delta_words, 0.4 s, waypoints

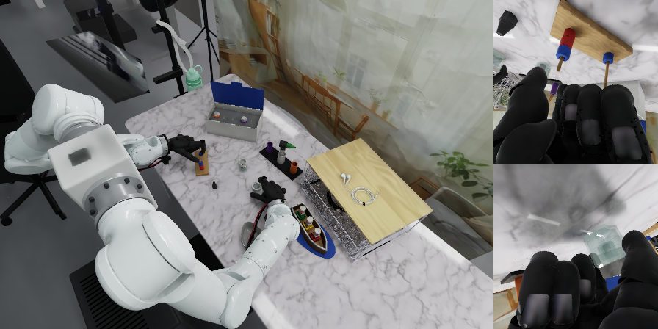R 45 931 565, -77 47 44, -50 -2 -86, 40, tips -4 -116 196, 15 -158 195, 11 -119 114, 15 -111 103, 21 -115 96. L -196 864 689, 58 77 -27, 41 0 91, 27, tips -28 137 200, -21 163 200, -11 118 119, -7 114 105, 2 117 92. Camera 964, 0 80 60, 100 0 0

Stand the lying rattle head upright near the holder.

R down 8 tipaway 0 close 40t500500500i500500500r500500500 L right 0 tipaway 0 open 3t501500500i500499500l500500500
